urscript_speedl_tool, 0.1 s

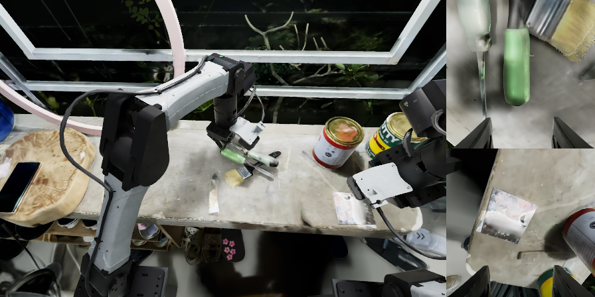R 306 435 195, -3 99 17, -34 -17 93, 47. L -10 541 396, 0 100 -2, -53 -2 -85, 46. Camera 629, -3 83 56, 100 4 0

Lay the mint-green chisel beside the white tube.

speedl(in_tool([0.000, 0.000, 0.000, 0.00, 0.00, 0.00]), a=5) # right
rq_move(131) # right
speedl(in_tool([0.016, -0.021, 0.094, 0.05, 0.00, 0.10]), a=5) # left
rq_move(138) # left
